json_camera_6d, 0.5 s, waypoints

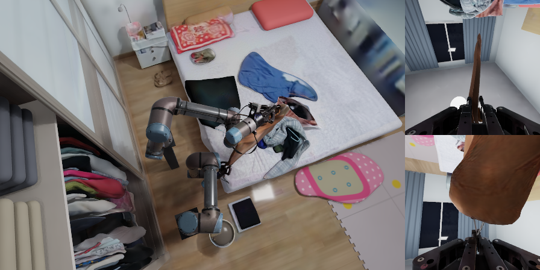R 386 -149 1210, 78 -52 34, -61 -73 30, 3. L 223 217 1751, 65 -65 -40, -57 -76 32, 15. Camera 1977, 0 -38 -93
{"right": {"position": [0.386, -0.149, 1.210], "rotation": [-0.095, 0.443, 0.891, -0.614, -0.731, 0.298], "gripper": 0.003}, "left": {"position": [0.223, 0.217, 1.751], "rotation": [0.508, -0.023, 0.861, -0.568, -0.760, 0.315], "gripper": 0.015}}

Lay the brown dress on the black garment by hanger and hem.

{"right": {"position": [0.361, -0.184, 1.236], "rotation": [-0.063, 0.479, 0.876, -0.613, -0.711, 0.344], "gripper": 0.000}, "left": {"position": [0.216, 0.205, 1.763], "rotation": [0.534, 0.012, 0.846, -0.559, -0.746, 0.363], "gripper": 0.000}}
